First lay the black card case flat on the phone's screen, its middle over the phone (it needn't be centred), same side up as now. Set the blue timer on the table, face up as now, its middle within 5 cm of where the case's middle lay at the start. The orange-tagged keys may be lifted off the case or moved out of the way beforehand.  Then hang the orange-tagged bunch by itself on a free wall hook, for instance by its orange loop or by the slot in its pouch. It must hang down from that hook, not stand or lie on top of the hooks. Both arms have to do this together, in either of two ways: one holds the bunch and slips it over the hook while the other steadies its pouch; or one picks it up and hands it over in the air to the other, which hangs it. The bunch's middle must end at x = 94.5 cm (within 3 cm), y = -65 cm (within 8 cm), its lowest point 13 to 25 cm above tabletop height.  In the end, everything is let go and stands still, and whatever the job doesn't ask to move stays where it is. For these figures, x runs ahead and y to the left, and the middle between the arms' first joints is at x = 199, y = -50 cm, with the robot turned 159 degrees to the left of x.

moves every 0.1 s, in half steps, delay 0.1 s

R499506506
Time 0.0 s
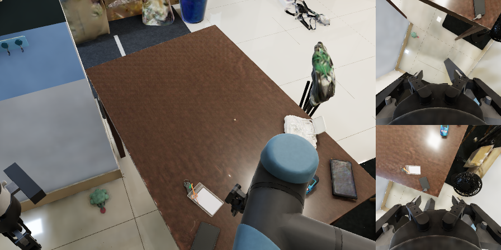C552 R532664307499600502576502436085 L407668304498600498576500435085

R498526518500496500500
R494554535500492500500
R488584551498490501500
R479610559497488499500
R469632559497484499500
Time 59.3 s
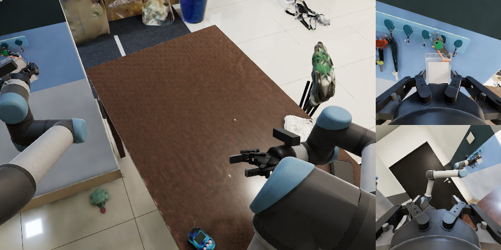C552 R529677353405484474470556577085 L351679453466530589587474542064

hold
hold
hold
hold
L501500497497500499521
L501500497497500499521
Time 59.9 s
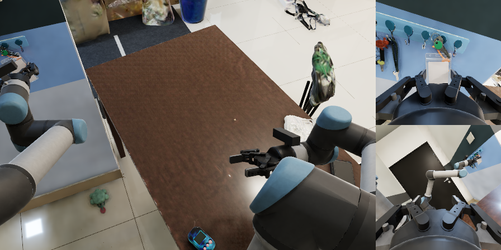C552 R529677353405484474470556577085 L351679453466530589587474542064

L501500497497500499521
L501498497500500500516
L502496499
L502494499
hold
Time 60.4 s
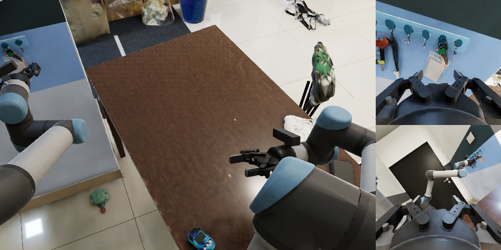C552 R529677353405484474470556577085 L351679453466531589587475542085

hold
L502496499
L500496500
L500496500
L500494500
L500494500
L500496500
L500496500
L500496500
hold
L500496500
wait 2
L506490484
L521478448
L534468415
L532470418
L518482455
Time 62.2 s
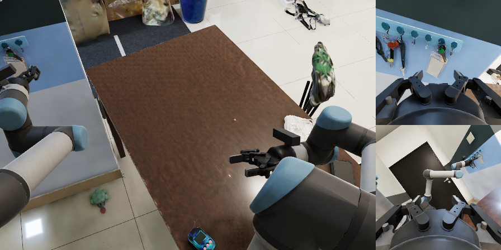C552 R529677353405484474470556577085 L354675443466531589587475542085

L506494487
hold
hold
hold
hold
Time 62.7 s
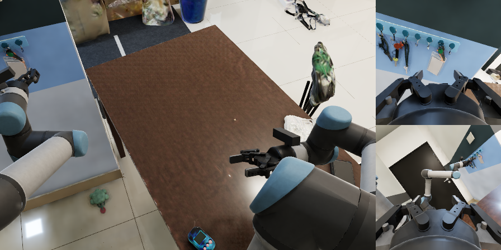C552 R529677353405484474470556577085 L356674439466531589587474542085

hold
hold
hold
hold
hold
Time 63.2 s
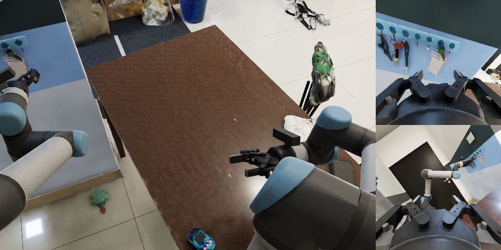C552 R529677353405484474470556577085 L356674439466531589587474542085

hold
hold
hold
hold
hold
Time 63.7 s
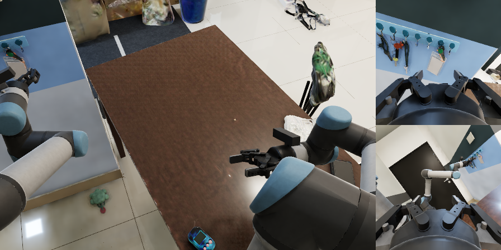C552 R529677353405484474470556577085 L356674439466531589587474542085

done
